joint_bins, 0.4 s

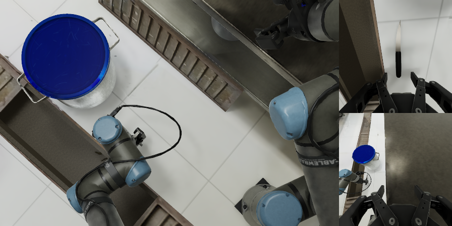R joints -109 -74 -78 -92 98 -18, 377 -433 568, 48 -2 -88, -1 -100 2, 87. L joints -99 -106 -116 -58 88 -13, 432 -9 33, -17 -1 -99, 7 -100 0, 71. Camera 282 -38 1436, 11 -11 -99, -69 -73 0

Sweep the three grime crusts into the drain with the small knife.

128 128 128 128 128 128 254 128 135 134 114 128 128 254
